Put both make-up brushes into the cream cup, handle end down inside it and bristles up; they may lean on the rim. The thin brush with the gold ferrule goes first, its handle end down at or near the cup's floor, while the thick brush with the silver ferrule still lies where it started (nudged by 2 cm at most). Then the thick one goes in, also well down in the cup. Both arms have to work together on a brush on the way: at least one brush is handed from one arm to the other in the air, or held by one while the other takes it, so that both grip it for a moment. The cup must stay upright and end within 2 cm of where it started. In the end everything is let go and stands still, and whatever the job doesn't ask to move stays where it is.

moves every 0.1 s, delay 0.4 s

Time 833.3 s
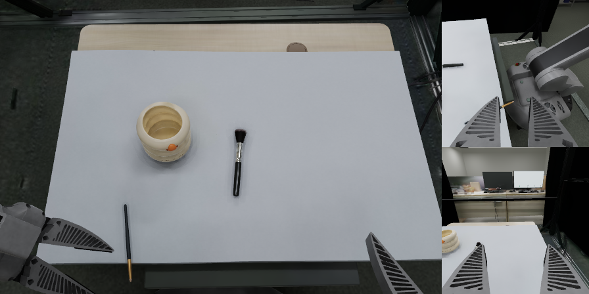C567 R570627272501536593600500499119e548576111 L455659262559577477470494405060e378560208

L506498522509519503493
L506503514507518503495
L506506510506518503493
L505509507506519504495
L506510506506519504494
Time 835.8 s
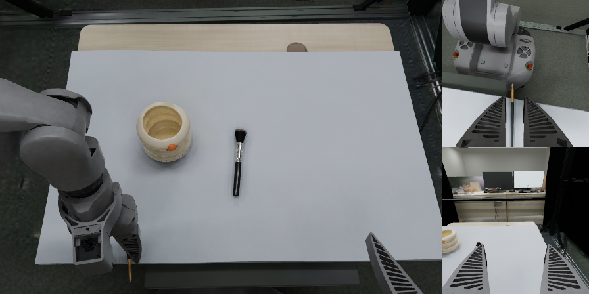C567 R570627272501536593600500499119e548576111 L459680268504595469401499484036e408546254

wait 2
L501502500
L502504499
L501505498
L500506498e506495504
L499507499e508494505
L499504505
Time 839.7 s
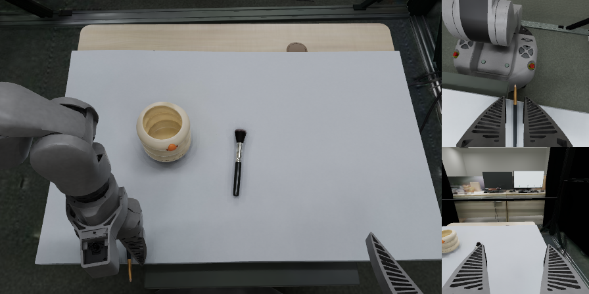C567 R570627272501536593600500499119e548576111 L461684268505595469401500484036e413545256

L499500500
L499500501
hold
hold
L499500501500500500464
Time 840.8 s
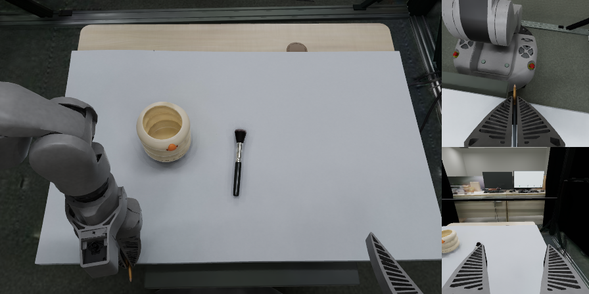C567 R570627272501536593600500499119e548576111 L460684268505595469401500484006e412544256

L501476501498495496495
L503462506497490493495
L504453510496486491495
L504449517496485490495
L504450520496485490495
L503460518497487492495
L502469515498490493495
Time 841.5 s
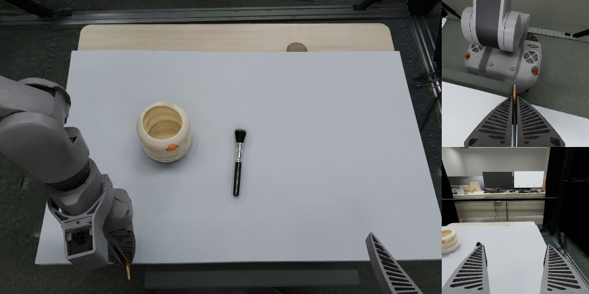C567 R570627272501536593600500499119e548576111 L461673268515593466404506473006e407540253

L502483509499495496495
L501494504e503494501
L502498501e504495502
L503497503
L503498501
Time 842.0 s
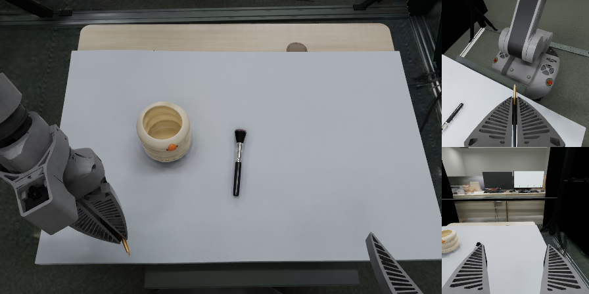C567 R570627272501536593600500499119e548576111 L463653276535587466413517453006e400534247

L503498501
L502499500
hold
hold
hold
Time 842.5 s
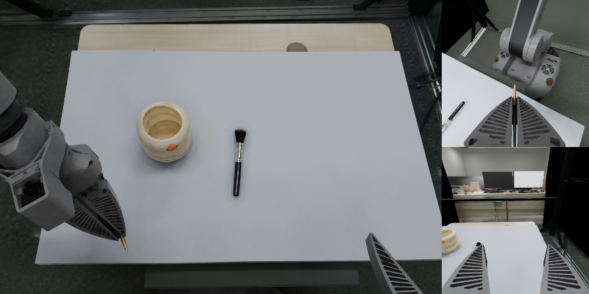C567 R570627272501536593600500499119e548576111 L463653276536587466414517453006e401533248

hold
L505496505499496498495
L510492509498493495495
L514489516496488493495
L518486519495485491495
L516486521495485490495
L515486522495484490495e502505503
L514487523494484490495e502505502
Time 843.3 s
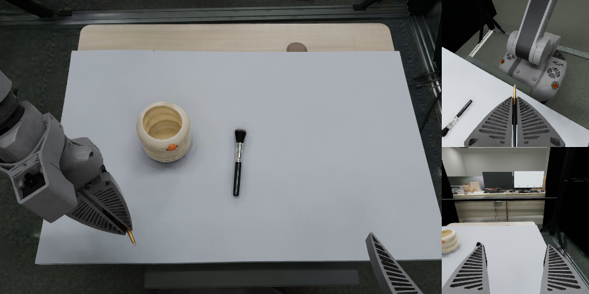C567 R570627272501536593600500499119e548576111 L467649279544584467419521446006e401533248

L515485526495485491495
L514489523495485491495
L513490524495485490495
L511491525494484490495
L510493525494484491495
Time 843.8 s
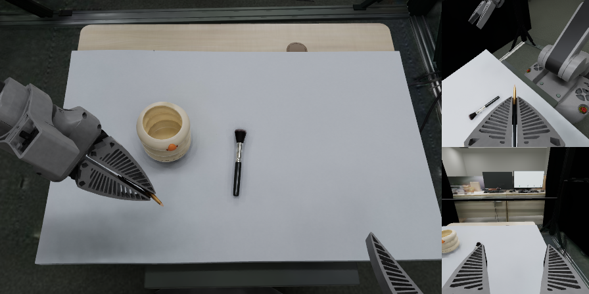C567 R570627272501536593600500499119e548576111 L476640291567570476442529423006e400536248

L509494525494484491495
L509493525494484490495
L507495524494485490495
L507497524494485490495
L506498524494484490495
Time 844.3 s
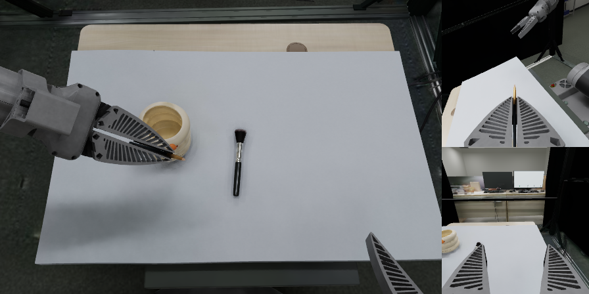C567 R570627272501536593600500499119e548576111 L484633305583555492472530409006e399541247

L505498523494484490495
L504498523494485490495
L503500523494485490495
L502505521494485490495e494519492
L500508520493485490495e495521492
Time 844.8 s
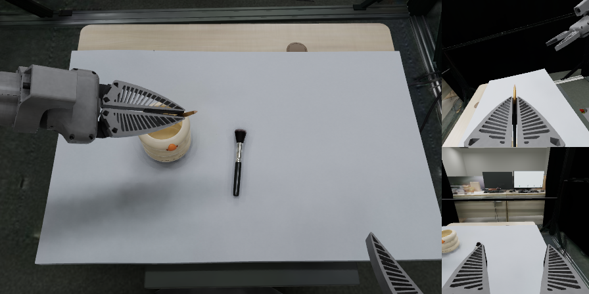C567 R570627272501536593600500499119e548576111 L488628319592537513504524403006e397547245

L494518514492485490495
L493520512493485490495
L492522507495488491495
L492525502496491493495
L493531498497495497495
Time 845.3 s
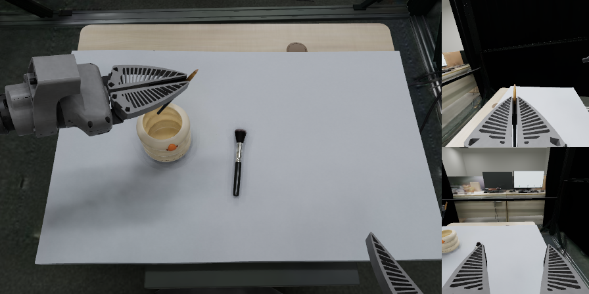C567 R570627272501536593600500499119e548576111 L488627333591522537535511407006e395555243

L495534495
L497532494
L498530493
L500520494e506518497
L500517495e505516496
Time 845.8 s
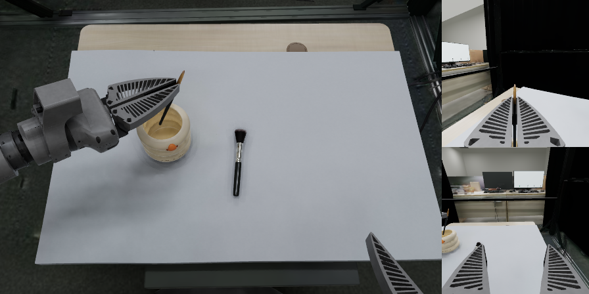C567 R570627272501536593600500499119e548576111 L484638337585514551551500414006e397566241

L498522492
L499521492
L500511496
L501510497
L500508497
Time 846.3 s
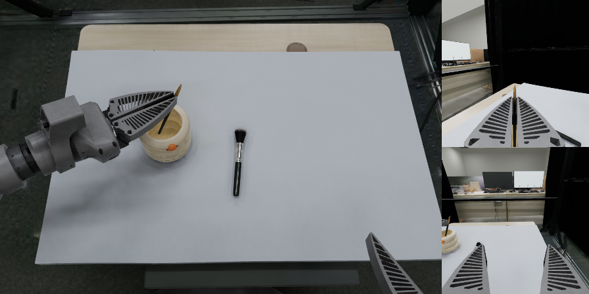C567 R570627272501536593600500499119e548576111 L482648336585514551551500414006e402575242

L500509496
L500507497
L501507497
L501507497
L500507497
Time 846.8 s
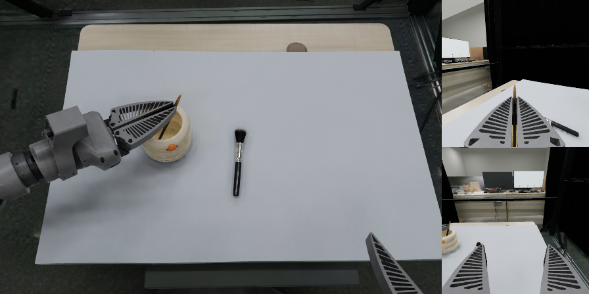C567 R570627272501536593600500499119e548576111 L481653335585514551551500414006e405579242

L501505497
L501503498
L501501498
L501501498
L501501498
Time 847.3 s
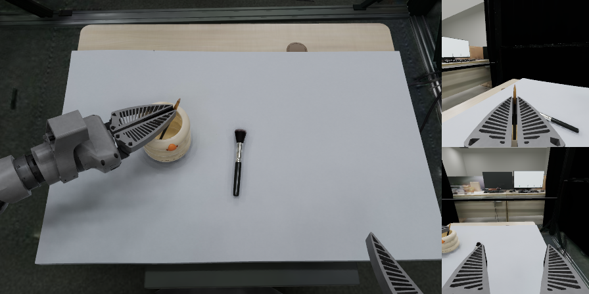C567 R570627272501536593600500499119e548576111 L481655334585514551551500414006e407581242

L501501498
L501501498
L501501498
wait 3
L500501500500500500525
L500501500500500500525
L500500500500500500517
hold
hold
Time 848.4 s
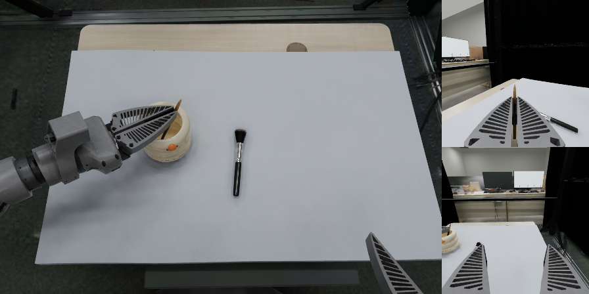C567 R570627272501536593600500499119e548576111 L481656334585514550551500414009e407582242

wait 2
R490506507497498500493 L491495495
R480511515495496500493 L482491490
R474512520495495500483 L476486489
R473513522494495500486 L476482488
R474513522494495499495 L476479488
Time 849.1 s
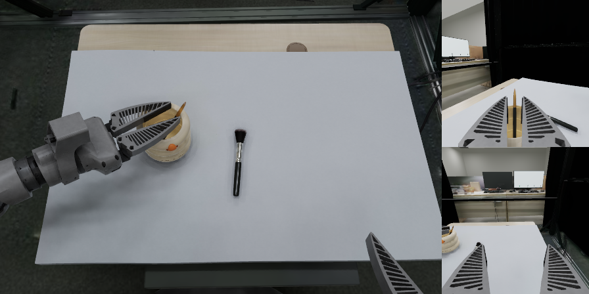C567 R569628272501537593600501499117e548578112 L481656333585514550551499414028e406581241

R485505515498497499500 L484487494
R486506515498499499488 L486485496500499501516
R479516517495499499487 L486479493500500501516
R476517521494498499494 L481473494500500500509
R487508515497499500500 L487484497e487489487
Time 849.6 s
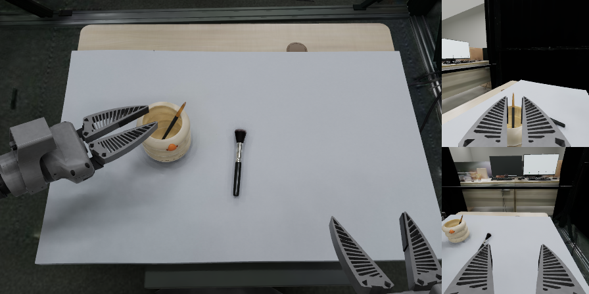C567 R557636280494547588600501507097e553595121 L471648327585514550551499414028e396573236

R487508515497500500488 L491490497500499501516e490493488
R480517516495500499488 L492494492499500501516
R477518520495500499494 L491489494499500500509
R488509514 L494492497
R488510514497501499488 L497498499
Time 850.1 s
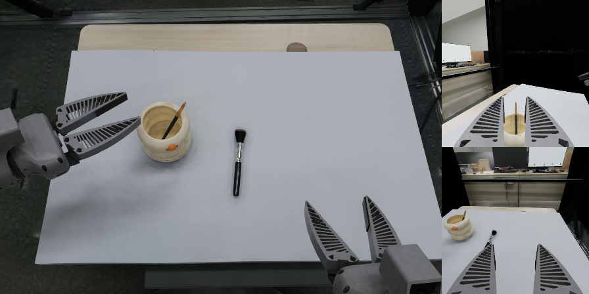C567 R547642287492554584600501509082e552607134 L466637325585513550551500414047e388566231

R482518516495502499488
R478520520494502500495
R487510513497501500500
R487510513497502500489
R482519515495503499489
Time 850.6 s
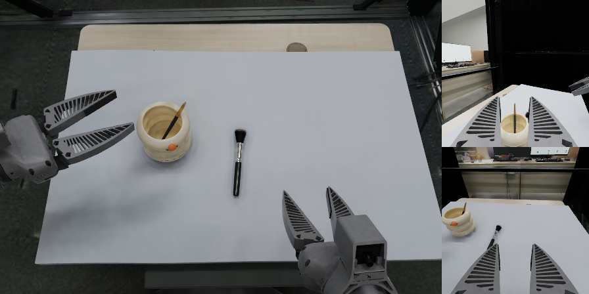C567 R538651293493560579600500508063e547615147 L463634323585514550551500414059e385563227

R476521518495503500495
R486511512497502500500
R486512512497503500493
R482520515495504499493
R477519517496504500500
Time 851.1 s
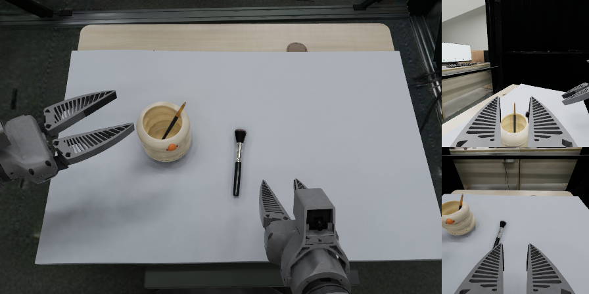C567 R529661300497567574600500504049e537617160 L463634323585514550551500414059e385563227

R485509514498503501500
R488508511498503501500e492498515
R490509511498503500500e494499515
R492508511499503500500
R493507509499503500500
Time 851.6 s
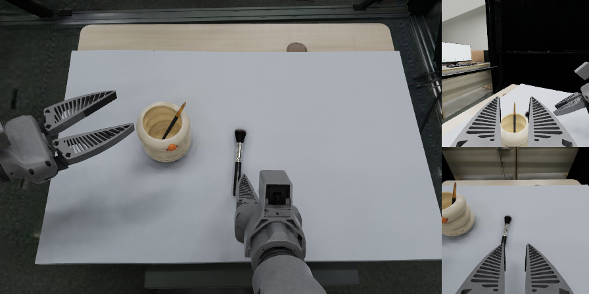C567 R521670306501573569600500499042e527615169 L463635323585514550551500414059e385563227

R494506507
R496504507499502500500e503503510
R499503506e506505510
R501501507
R500502505500501500500
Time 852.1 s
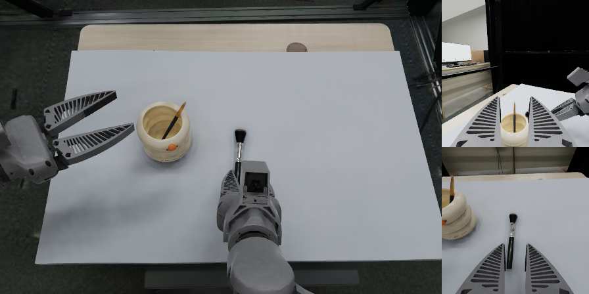C567 R515675309504575566600500495042e523613174 L463635323585514550551500414059e385563227

R498503504 Le502497504
R497502505499502500500e505504509 Le502497504
R498501504e508506509 L501493505
R504498505 L500498502
R502498503 L499503499
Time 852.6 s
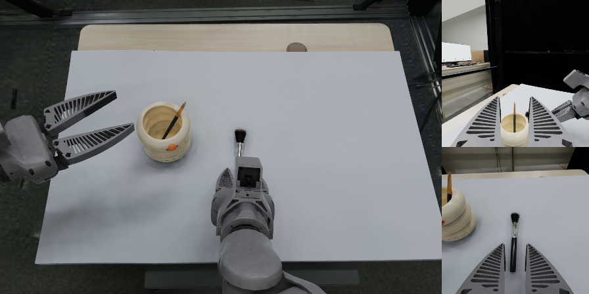C567 R514677311505576565600499493042e523614178 L463636322585515550551499414059e385563228

R500498502 L499503499
R500498502
R500499502
hold
hold
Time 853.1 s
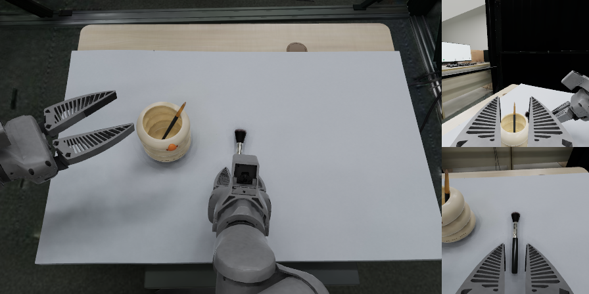C567 R513678311506577564600499492042e525615180 L463635323585514550551500414059e386562228

hold
R500502500
R500504501
R500504500
R500505500
R499506501500501501500e510505501
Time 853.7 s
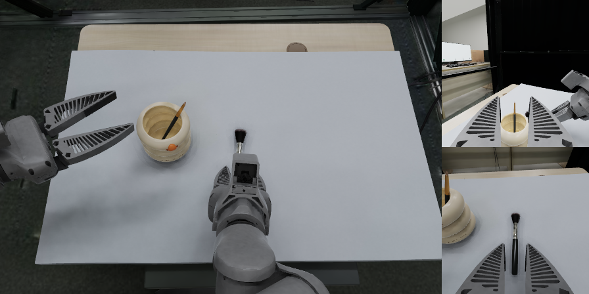C567 R513678312506577564600499491042e525615180 L463635323585514550551500414059e386562229

R498505500e510506502
R503503501
R500504501
R499504500
R498503500
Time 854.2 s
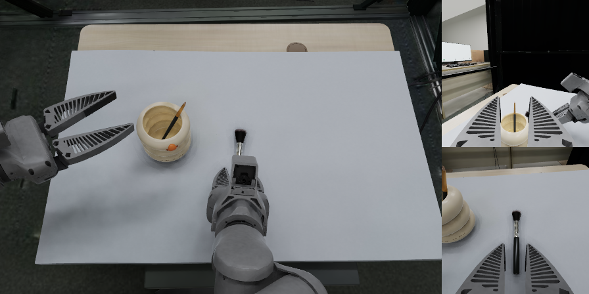C567 R513680312506577564600500490042e527616180 L463635323585514550551500414059e386562229

R498503500
R498503500
R498503500
R497503499
R498503499e507503500
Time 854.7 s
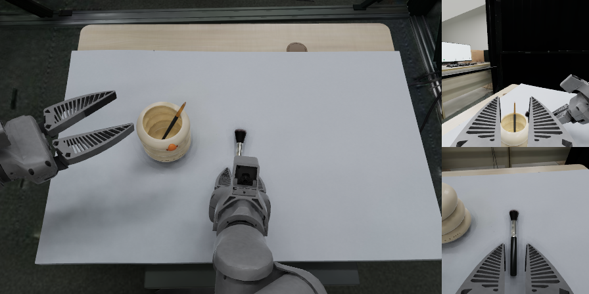C567 R514682312507577564599500490042e529617181 L463635323585514550551500414059e386562229

R498504499e507503500
R500500500
R500500500
hold
hold
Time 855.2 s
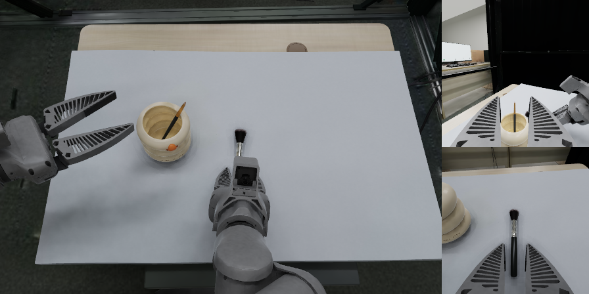C567 R514683312507576564599500490042e530618181 L463635323585514550551500414059e386562229

hold
hold
hold
hold
hold
R500500500501501500460
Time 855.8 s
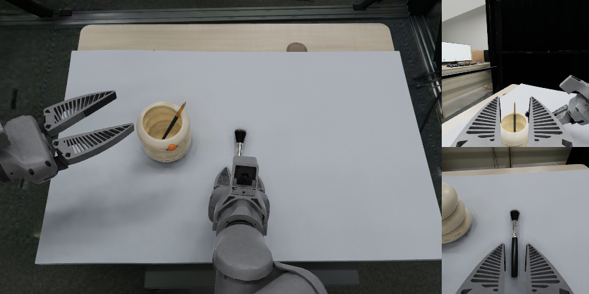C567 R513683313506576564600500490042e530618181 L463635323585514550551500414059e386562229

R500500500501501500460
R500501499500500500480
R500501498500500500490
R499501499500500500490
R500501499500500500490
R499491500501499500490 L504498499498499499500
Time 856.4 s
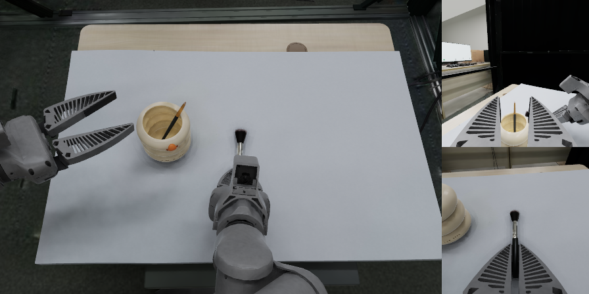C567 R514682313506576564599500490011e530618181 L463635323585514550551500414059e386562228

R499482500503499500490 L508497499496498498500
R498476502510496501490 L513495500493497497500
R500475502515493501490 L516494499491497496500
R503475502517493501490 L517493499490497495500
R502475503517493501490 L517493500491497495500
R499476504517493501490 L518493500491497495500
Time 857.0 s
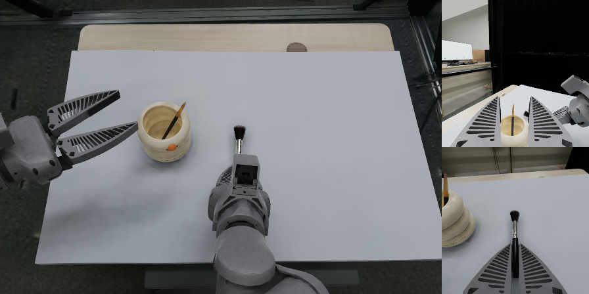C567 R512677313504573568600502492011e532619179 L465634323585514551552495415059e385561228

R498476505517493501490 L518494499490497495500
R497475506517493502490 L517494499490497495500
R496476507517493502490 L517494500491497495500
R494477508516492502490 L518495500491497495500
R494477509517492501490 L519496500490497495500
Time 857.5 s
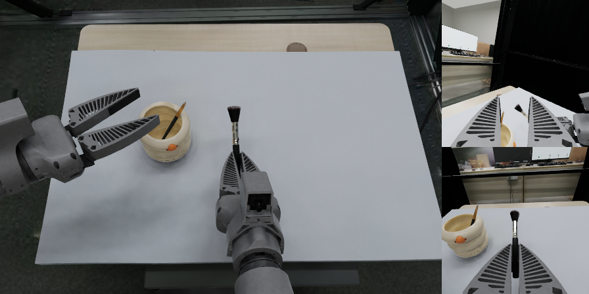C567 R511664316492550586600505506011e552622166 L474630323583515553555477420059e383557226

R494477510517493501490 L519497502490497495500
R492477511517493502490 L519497503491497496500
R493474514518493502490 L520499505491497496500
R493473514518492502490 L520499507491497495500
R494477512515494502490 L521501509495499497500
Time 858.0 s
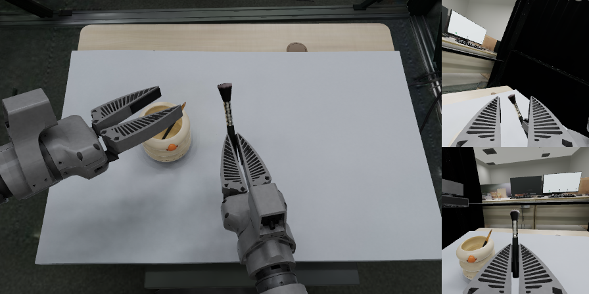C567 R508652320479522595598505521011e565622163 L483627324581516556557458429059e383554225

R495480510512496501490e495504517 L522503510
R496487506507498501490 L519505512
R500491505 L516505510
R502493504 L513504508
R502494503 L510503505
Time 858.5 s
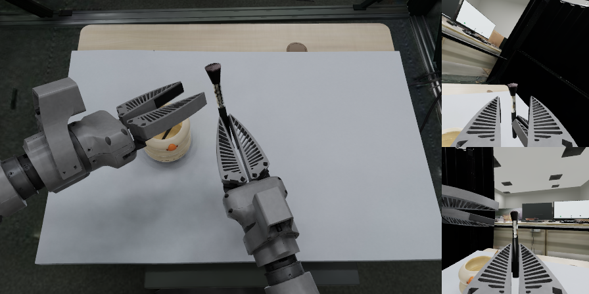C567 R504643324467495594594501533011e568623170 L492627328580518558557446438059e385555230

R502494503 L507502505
R502494503 L506502505
R501496502 L505502504
R501497502 L505502504
R501498501 L504502504
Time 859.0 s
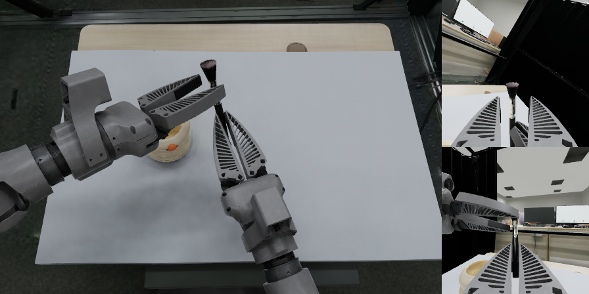C567 R503641325466492594594500534011e567624171 L499629332580518557556446438059e389557235

L504502503
L504502503
L503501503
L501501502
hold
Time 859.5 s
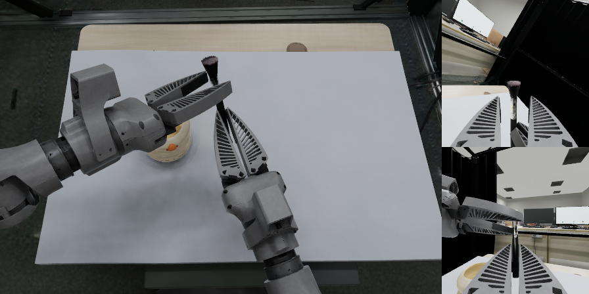C567 R504640326466491594594500534011e567624172 L502629334580518557556446438059e391558238

hold
hold
L500500500499500500460
L500500500499500500460
L500501500500500500460
L500500500500500500484
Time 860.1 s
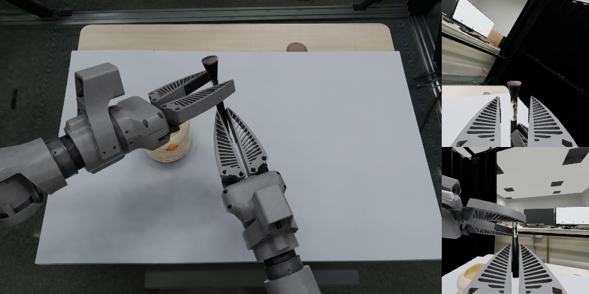C567 R504640326466491594594500534011e567624172 L503630335580518557556446438059e392558238

L500499500500500500488
L500499500500500500488
L500500500500500500488
hold
hold
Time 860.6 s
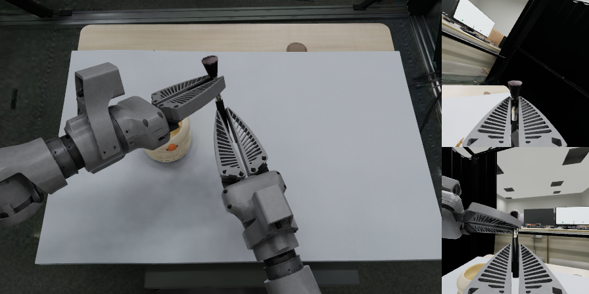C567 R504640326466491594594500534011e567624172 L502630335580518557557445438013e392558238

hold
hold
R500501500500500500526
R500501500500500500526
R500500500500500500520
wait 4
R503500490500500500519
R507500480500500500519
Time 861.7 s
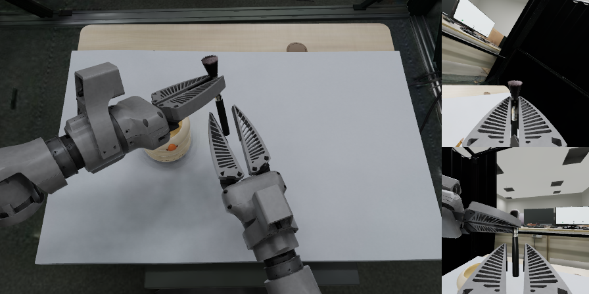C567 R504640326466491594594500534034e567624171 L502630335580518557557445438013e392558238

R512503471499500500528 L496498499503501502490
R516503466499500499520 L493497499505501504490
R514504470499500499510 L492496500505501503490
R516505472499500500512 L489495499508502505490
R521503471500500500511 L485495498511503508490
R519504474499500500506 L484495500510502506490
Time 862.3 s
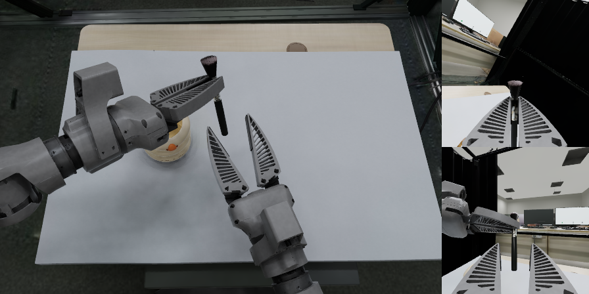C567 R507639318466490593594500535064e571622165 L502629335580518557557448437012e392558238

R521504475 L484495500510501506490
R526503475 L483497497511502508490
R522504478e511488481 L485496499510502507490
R518504480e508489483 L482497499512502507490
R518504481 L479499497514503509490
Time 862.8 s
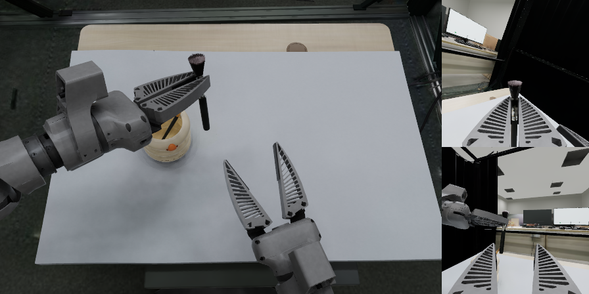C567 R516639305466490593594500535078e579617155 L496627334580518557559464428012e389556235

R511504487 L479508495513502509490
R503503494 L481516495512502509490
R500502498 L487527496507501505490
L492532498
L499535494
